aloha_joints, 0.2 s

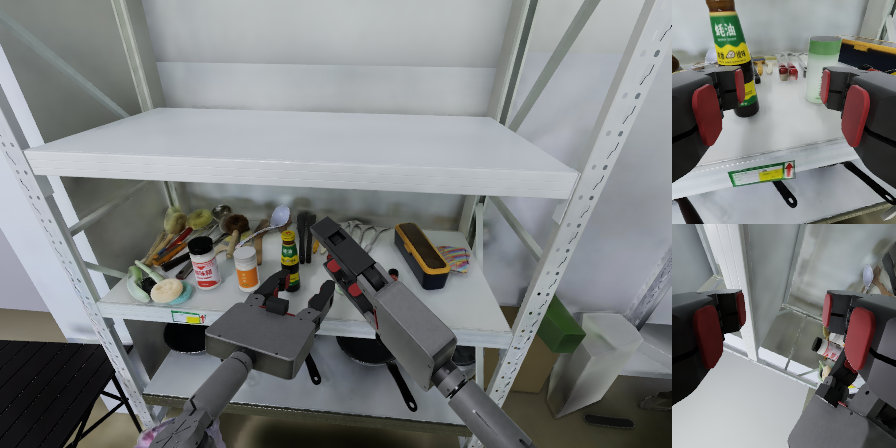R joints 113 -81 28 98 -69 -28 -21, 649 13 273, 80 58 18, 34 -17 -93, 106. L joints -98 -90 156 -100 57 57 -63, 757 71 88, 93 -28 -23, -31 -95 -8, 106. Torso joints 436. Base. Camera 130 0 625, 87 0 -50, 0 -100 1
[-1.716, -1.571, 2.730, -1.747, 0.991, 1.001, -1.091, 1.00, 1.967, -1.405, 0.481, 1.718, -1.211, -0.492, -0.367, 1.00, 0.436, 0.000, 0.000, 0.000]

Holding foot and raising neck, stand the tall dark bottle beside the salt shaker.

[-1.716, -1.571, 2.730, -1.747, 0.992, 1.001, -1.092, 1.00, 2.020, -1.415, 0.337, 1.711, -1.210, -0.675, -0.455, 1.00, 0.436, 0.000, 0.000, 0.000]
